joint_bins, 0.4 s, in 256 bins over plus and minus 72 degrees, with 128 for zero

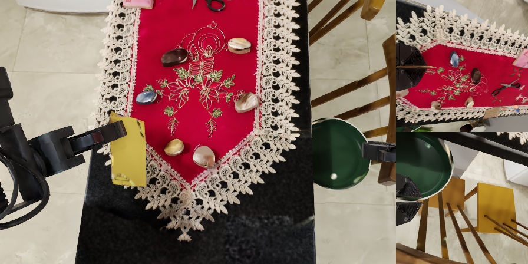R joints -35 -87 56 -121 -113 33 -22, 383 -285 -43, 38 30 -88, 13 -96 -27, 6. L joints 18 68 13 -142 136 26 50, 371 166 93, 51 -47 -72, 6 -82 58, 1. Camera 148 5 720, 33 5 -94, 2 -100 -4

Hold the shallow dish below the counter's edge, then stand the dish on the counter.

128 130 128 127 127 128 125 0 128 128 128 128 128 128 128 0
